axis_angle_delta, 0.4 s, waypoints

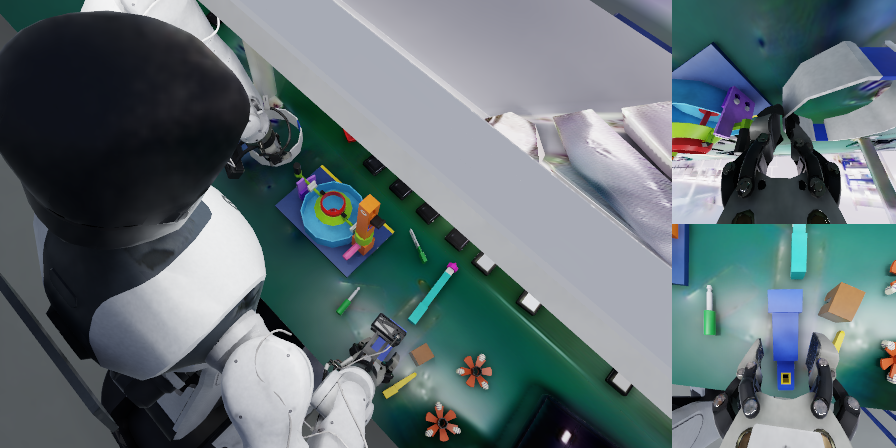R 189 -325 50, 59 7 -80, 12 -99 1, 63. L 355 193 88, 24 -10 -97, 40 92 0, 3. Camera 54 -318 1131, 24 25 -94, 71 -70 0

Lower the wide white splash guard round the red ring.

right position: 0.0 0.0 0.0; gripper: 6.4
left position: 4.6 -5.3 6.9; rotation: 0.01 0.00 -1.00 20.9; gripper: 0.0
